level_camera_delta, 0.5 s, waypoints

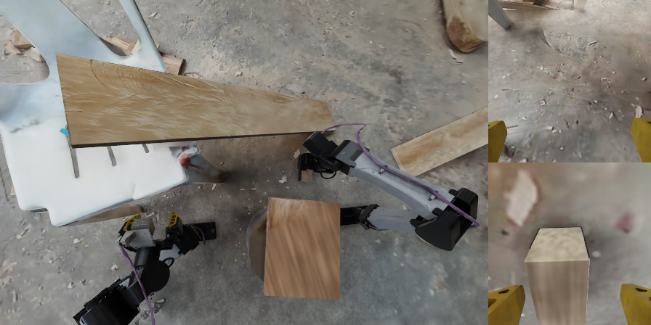R 307 717 63, 3 100 -3, 100 -3 -9, 70. L -235 553 -106, -9 55 83, 100 3 9, 94. Camera 778, 5 99 10, 100 -5 0

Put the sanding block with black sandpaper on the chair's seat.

R494523506502501502499
